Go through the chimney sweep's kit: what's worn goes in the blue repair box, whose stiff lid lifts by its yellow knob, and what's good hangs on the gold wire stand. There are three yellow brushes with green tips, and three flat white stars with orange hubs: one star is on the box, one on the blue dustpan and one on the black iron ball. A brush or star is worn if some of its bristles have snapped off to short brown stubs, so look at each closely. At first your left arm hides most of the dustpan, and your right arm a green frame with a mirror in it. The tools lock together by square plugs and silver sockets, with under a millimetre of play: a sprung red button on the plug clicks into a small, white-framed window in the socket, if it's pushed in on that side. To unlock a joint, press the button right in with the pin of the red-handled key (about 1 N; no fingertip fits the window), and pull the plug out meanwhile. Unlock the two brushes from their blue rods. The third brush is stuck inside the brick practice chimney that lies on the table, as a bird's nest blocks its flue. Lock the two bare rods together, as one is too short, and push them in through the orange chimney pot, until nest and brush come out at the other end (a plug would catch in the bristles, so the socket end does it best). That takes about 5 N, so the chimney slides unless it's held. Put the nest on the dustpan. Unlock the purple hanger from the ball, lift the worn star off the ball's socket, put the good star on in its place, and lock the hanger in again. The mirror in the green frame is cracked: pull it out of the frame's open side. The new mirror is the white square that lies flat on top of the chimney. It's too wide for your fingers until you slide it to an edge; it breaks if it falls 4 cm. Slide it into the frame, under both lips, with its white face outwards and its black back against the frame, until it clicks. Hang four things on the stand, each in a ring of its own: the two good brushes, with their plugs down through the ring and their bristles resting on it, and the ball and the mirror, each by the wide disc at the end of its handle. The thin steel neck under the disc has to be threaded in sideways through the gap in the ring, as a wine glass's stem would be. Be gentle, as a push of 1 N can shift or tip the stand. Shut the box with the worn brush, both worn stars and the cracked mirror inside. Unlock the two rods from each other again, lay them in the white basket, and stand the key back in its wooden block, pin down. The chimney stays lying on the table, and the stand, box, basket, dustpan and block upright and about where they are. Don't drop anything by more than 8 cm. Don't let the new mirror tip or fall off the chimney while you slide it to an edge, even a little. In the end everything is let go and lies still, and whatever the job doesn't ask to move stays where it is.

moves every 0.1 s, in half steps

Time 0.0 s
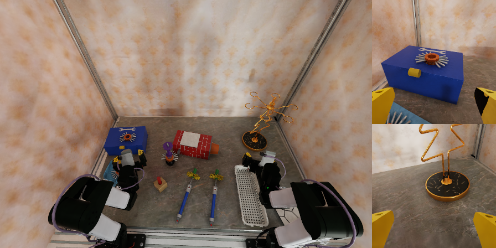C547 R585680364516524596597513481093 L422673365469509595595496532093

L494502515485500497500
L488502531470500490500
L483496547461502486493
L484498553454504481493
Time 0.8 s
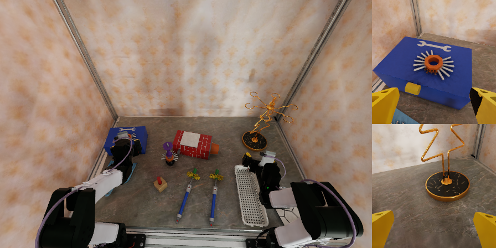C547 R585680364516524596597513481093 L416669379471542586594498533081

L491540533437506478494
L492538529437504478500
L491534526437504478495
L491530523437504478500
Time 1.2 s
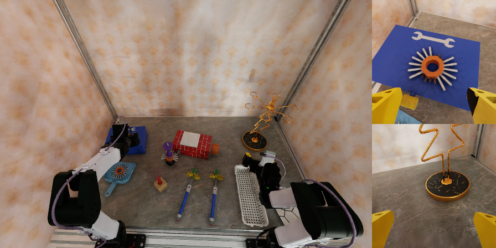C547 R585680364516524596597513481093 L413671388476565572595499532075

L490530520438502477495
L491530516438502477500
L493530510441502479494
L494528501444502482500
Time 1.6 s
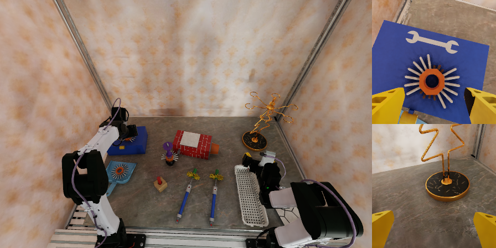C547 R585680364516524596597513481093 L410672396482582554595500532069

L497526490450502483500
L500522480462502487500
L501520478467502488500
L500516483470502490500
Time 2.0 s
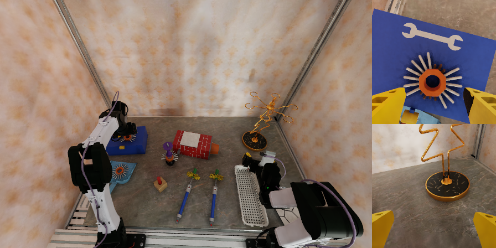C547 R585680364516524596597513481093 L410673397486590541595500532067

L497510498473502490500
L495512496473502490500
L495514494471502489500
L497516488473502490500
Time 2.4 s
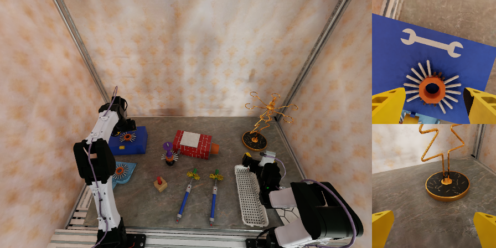C547 R585680364516524596597513481093 L409673401489593534595500532067

L500516483476502492500
L503516475480504493500
L505512476484504495500
L503510482488504496500
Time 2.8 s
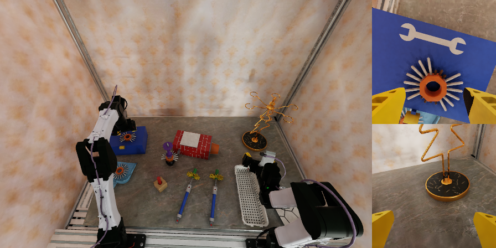C547 R585680364516524596597513481093 L409673399490595528595500532067

L502508487491502496500
L500510490492502497500
L499508494
L500504497
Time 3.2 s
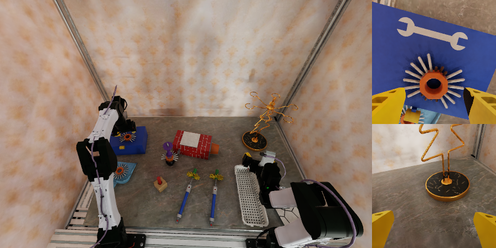C547 R585680364516524596597513481093 L409674398492596525595500531067

hold
hold
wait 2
L500508500
L498518499
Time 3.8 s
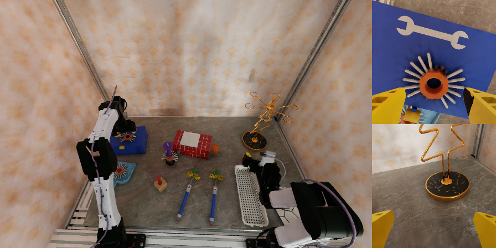C547 R585680364516524596597513481093 L409675398492597525595500531067

L501526496
L501526496502498501500
L499516502506498502500
L498506506509498501500
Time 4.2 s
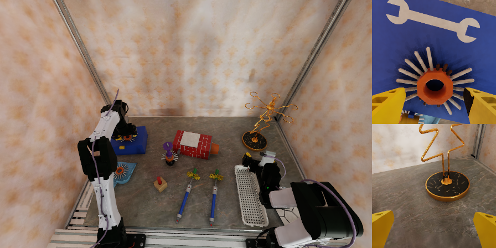C547 R585680364516524596597513481093 L409681396493598520595501531067

L499502509512498501500
L499502509512498501500
L499502509509498501500
L499502509509498501500
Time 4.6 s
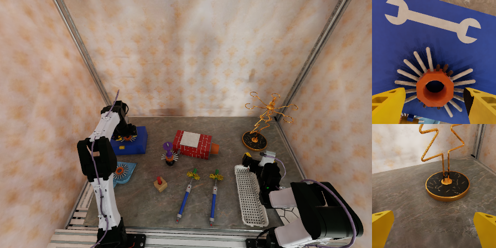C547 R585680364516524596597513481093 L409681396492597522595500531067

L498502506507498500500
L499502504506498502500
L499502504506498502500
L499502504506498502500
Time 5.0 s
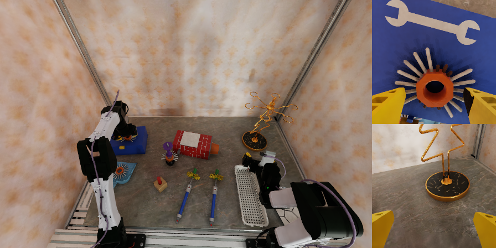C547 R585680364516524596597513481093 L409681397492597523595500531067

L499502504
L499502504
hold
hold
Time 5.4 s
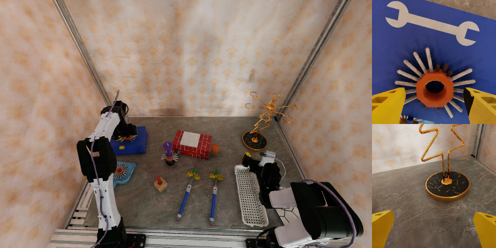C547 R585680364516524596597513481093 L409681397492597524595500531067

L499502502503498500464
L499502502503498500464
L499502502502498501480
L498502499500498500492
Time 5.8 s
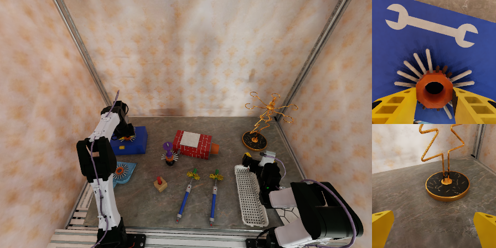C547 R585680364516524596597513481093 L409681397492597525595500531039

L498502499500498500492
L498502499500498500492
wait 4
L500468493
L501434488
L519438464500508500490
L537446443502518501490
L550466425500524500490
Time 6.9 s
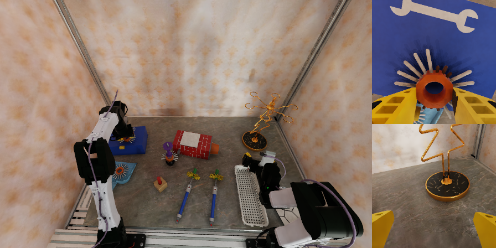C547 R585680364516524596597513481093 L410679391493597521596501529039

L558466431504530501490
L565464448513534499490
L567470450513536499490
L566474447513538499490
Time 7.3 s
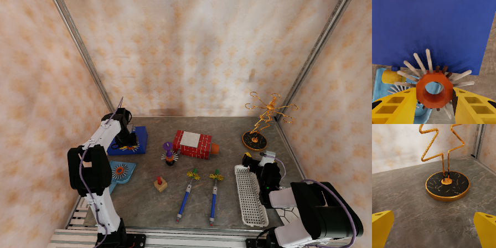C547 R585680364516524596597513481093 L419679378496598520599501516039

L565476448514538498490
L564476446514538498490
L569492466514536498490
L573508484514532498490
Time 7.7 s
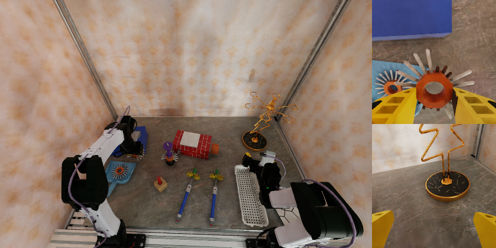C547 R585680364516524596597513481093 L428682368500598521600500499039

L566512501511526498490
L563522516511522498490
L559528531512518497490
L560542536510518497490
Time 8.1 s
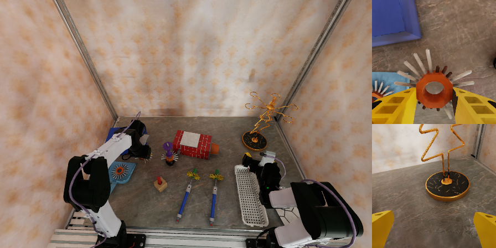C547 R585680364516524596597513481093 L437687369502597525599500489039

L546538529504512498490
L536544522502510497490
L529540518504508498490
L528542516504506498490
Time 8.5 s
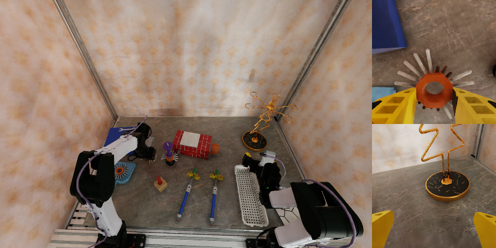C547 R585680364516524596597513481093 L441694371504597525599500485039

L527538514501506498490
L521532513
L515526511
L512524507
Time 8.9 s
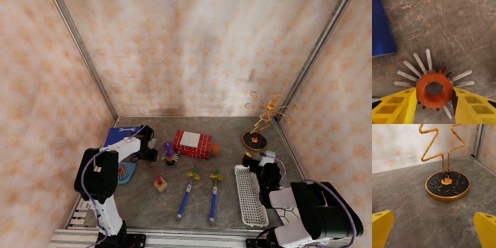C547 R585680364516524596597513481093 L443699372504597526599500484039

L511524505
L512524507
L512524504
L512524504
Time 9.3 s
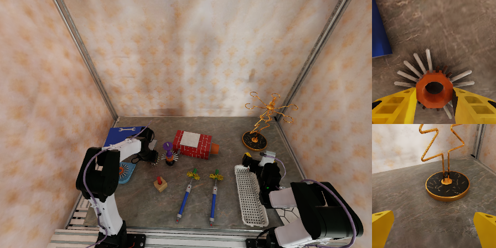C547 R585680364516524596597513481093 L443702372504596526599500484039

L512518504
L512512504
L512506504
L512506501
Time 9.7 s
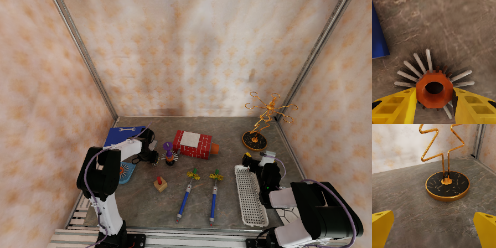C547 R585680364516524596597513481093 L443703373504596526599500484039

L512504501
L512506501
L509504501
L506502502
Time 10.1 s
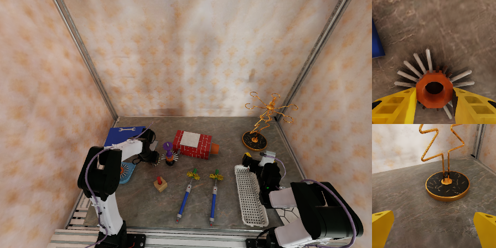C547 R585680364516524596597513481093 L444704372504596526598500483039

L503500502
L503500502
L503500502
L503500502
L503500502
hold
L502500501500500500514
L500500500500500500509
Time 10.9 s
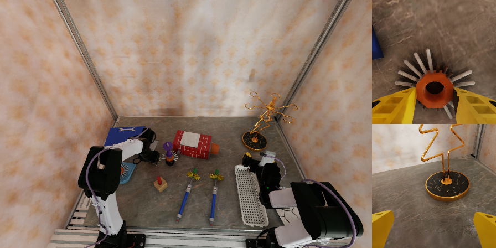C547 R585680364516524596597513481093 L445704373505596526598500482046

L500500500500500500506
hold
hold
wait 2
L496456499
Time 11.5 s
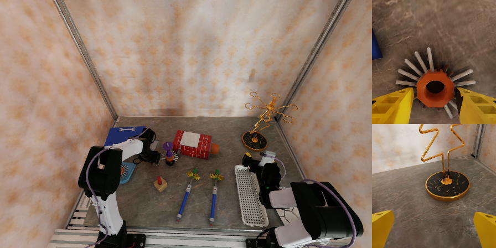C547 R585680364516524596597513481093 L445704373505596526598500482048

L491414499
L466404500516494499500
L438406494530490497500
L441428486528490498500
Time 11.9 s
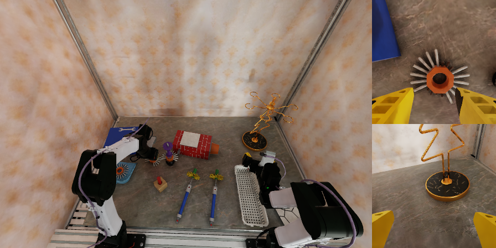C547 R585680364516524596597513481093 L441694373505595531599499486048

L427446491533490499507
L426454503539492501507
L436458503536494502500
L426444513546492501500
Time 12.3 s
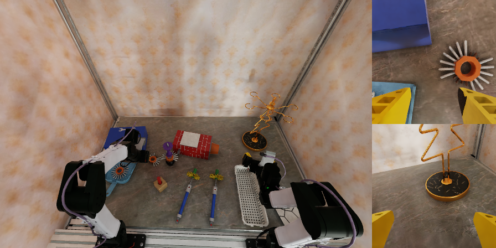C547 R585680364516524596597513481093 L431692370503591541600499493055

L426436520553494502500
L435444514546496501500
L431440517548494503507
L439438520548496503507
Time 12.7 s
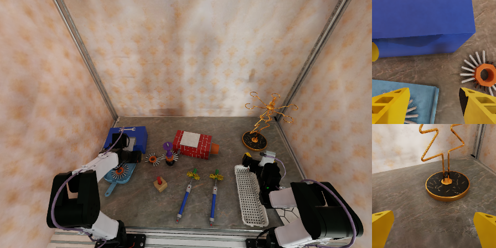C547 R585680364516524596597513481093 L420689370501584555600499500059

L438440514546496504505
L454444516539500504500
L465444517538502505500
L468448514535502506500
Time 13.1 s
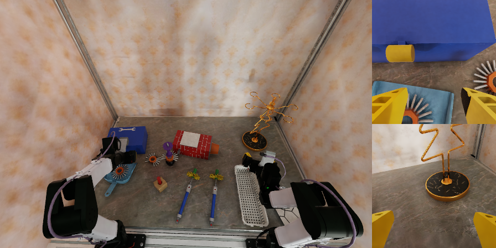C547 R585680364516524596597513481093 L413687371500577564600497503062

L466450510532500506500
L466448510530500507500
L471448509530500507500
L475452507527500507500
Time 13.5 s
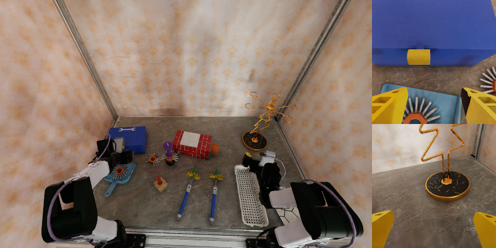C547 R585680364516524596597513481093 L409685371499572569600496506062

L475454504527500507500
L474454506526500509500
L475454504526500509500
L482456504523502509500
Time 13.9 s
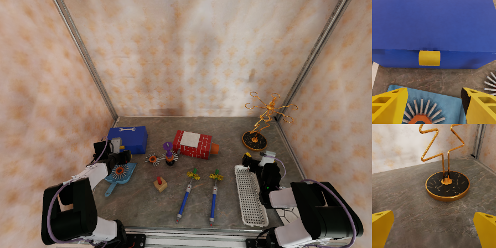C547 R585680364516524596597513481093 L407685371498569572600496507062

L489456505520502510500
L491458506519502509500
L490460503519502509500
L490460503517502507500
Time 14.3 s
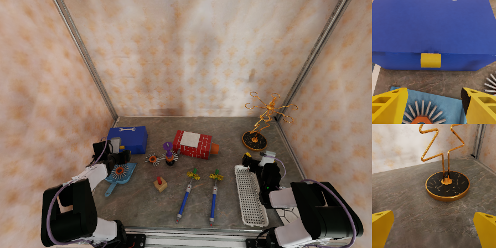C547 R585680364515524596597513481093 L406683371497567574600496507062

L490466503514502508500
L494478505508502506500
L499492502
hold
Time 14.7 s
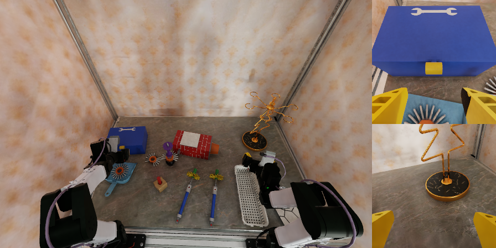C547 R585680364515524596597513481093 L405679372496563578600499505062

hold
hold
L499510514
L497514528
L497518538
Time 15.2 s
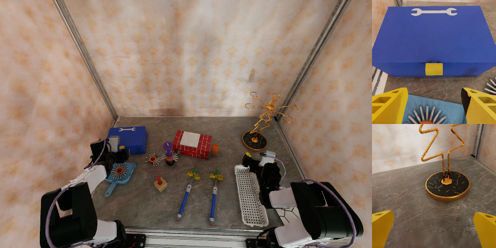C547 R585680364515524596597513481093 L405680373496563578600499505062

L497516535
L495506538
L495498541
L495500541
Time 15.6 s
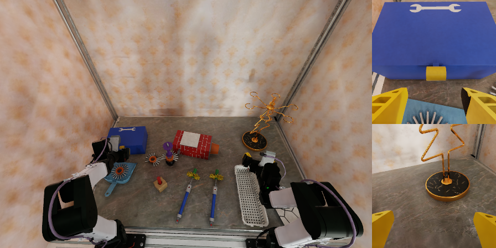C547 R585680364515524596597513481093 L404682375496564577600499505062

L497504538
L500504537
L499504539
L498504536
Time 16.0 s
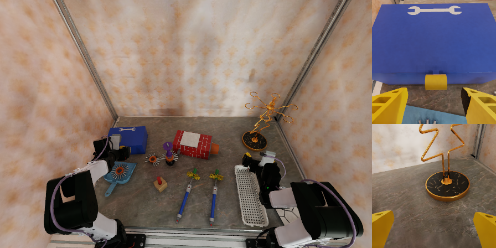C547 R585680364515524596597513481093 L404683378497563577600499505062

L498502530
L500502524
L499500522
L497502520
L497502520
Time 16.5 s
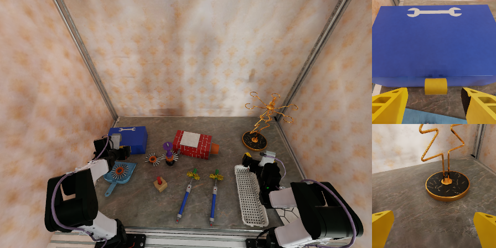C547 R585680364515524596597513481093 L404683379497563578600499504062

L497502520
L497502515
L497502508
L495500504
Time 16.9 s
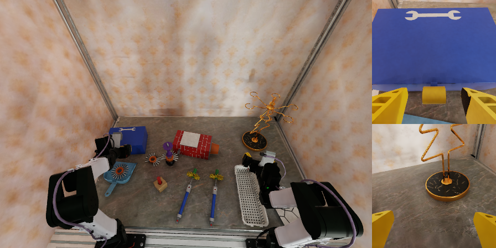C547 R585680364515524596597513481093 L405684381497563578600499504062

L496500502
hold
hold
hold
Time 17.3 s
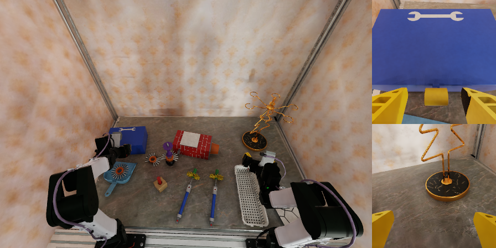C547 R585680364515524596597513481093 L404683382496563578600499506062

hold
L501502498500500500460
L501502498500500500460
L501502498500500500475
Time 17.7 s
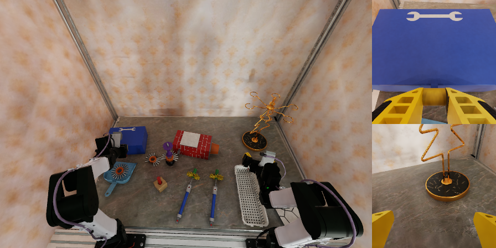C547 R585680364515524596597513481093 L405683382496563578600499505024

L498502499500500500495
L498502499500500500495
L498502499500500500495
L498502499500500500505
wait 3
L503482502493500500500
L504464505484500498500
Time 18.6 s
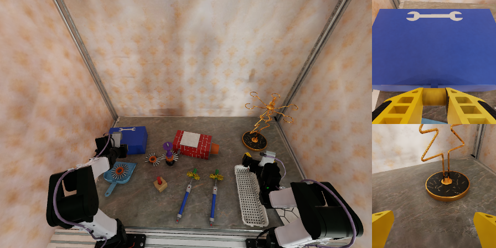C547 R585680364515524596597513481093 L405683382496564577600499506024

L501446508478500499500
L502434511478500499500
L504452505486500499500
L506478495488500499500
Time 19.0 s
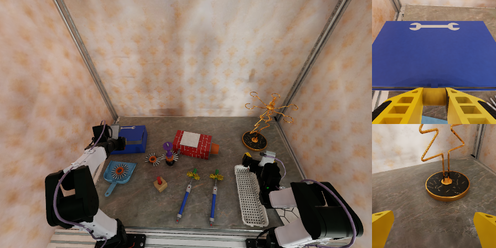C547 R585680364515524596597513481093 L404674385497569573600499506024

L507500488491500499500
L507502488491500499500
L507502488491500499500
L507502488491500499500
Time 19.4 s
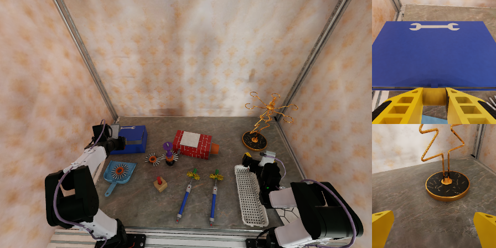C547 R585680364515524596597513481093 L404674385496569572600499506024

L505502489491500499500
L505502489493502500500
L504504491
L505504494
